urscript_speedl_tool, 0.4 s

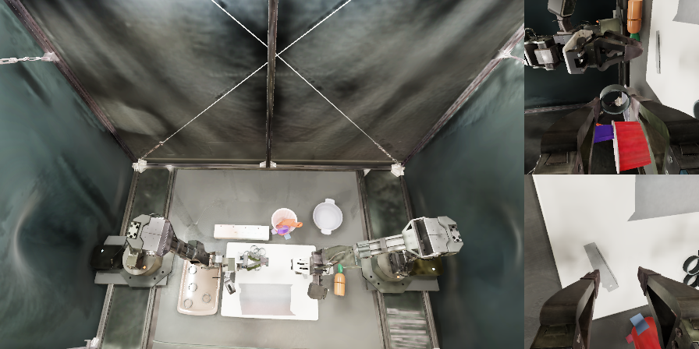R 155 1181 184, -27 96 -6, -96 -27 6, 40. L 15 1123 206, 100 8 -3, -8 100 1, 30. Camera 1234, 0 89 45, 100 0 0

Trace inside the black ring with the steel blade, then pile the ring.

speedl(in_tool([-0.027, -0.007, -0.001, 0.28, -0.04, -0.39]), a=5) # right
rq_move(100) # right
speedl(in_tool([-0.001, -0.001, 0.002, 0.03, -0.01, 0.00]), a=5) # left
rq_move(199) # left
